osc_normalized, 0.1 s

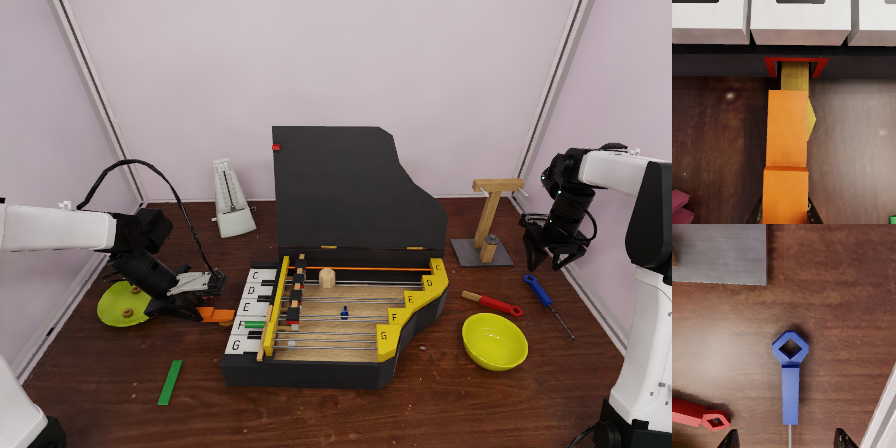R 382 -465 73, -5 1 -100, 5 -100 -1, 53. L 294 267 45, -1 -50 -87, -100 5 -1, 22. Camera -163 -8 630, 78 -1 -62, -2 -100 -1

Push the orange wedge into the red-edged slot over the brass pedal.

[0.000, 0.000, 0.000, 0.000, 0.000, 0.000, -0.12, -0.002, 0.000, 0.000, 0.000, 0.000, 0.000, 1.00]
